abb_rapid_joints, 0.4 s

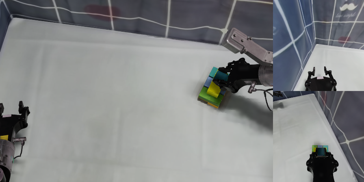R joints 69 33 -82 -52 40 18 53, 579 -124 92, 20 61 -76, 95 -31 0, 29. L joints 30 29 -7 -121 -42 28 28, 406 383 89, 83 24 -50, 27 -96 0, 42. Camera 122 20 1068, 36 6 -93, 17 -99 0
T_ROB_R: MoveAbsJ [69.1,33.3,-81.8,-52.0,39.5,17.5,53.3], vmax, fine, tool0;
T_ROB_R: g_MoveTo 29.1;
T_ROB_L: MoveAbsJ [29.8,28.6,-7.4,-121.4,-42.4,28.2,28.2], vmax, fine, tool0;
T_ROB_L: g_MoveTo 42.0;

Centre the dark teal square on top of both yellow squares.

T_ROB_R: MoveAbsJ [68.0,32.9,-82.0,-51.5,39.6,16.4,52.4], vmax, fine, tool0;
T_ROB_R: g_MoveTo 18.8;
T_ROB_L: g_MoveTo 41.6;
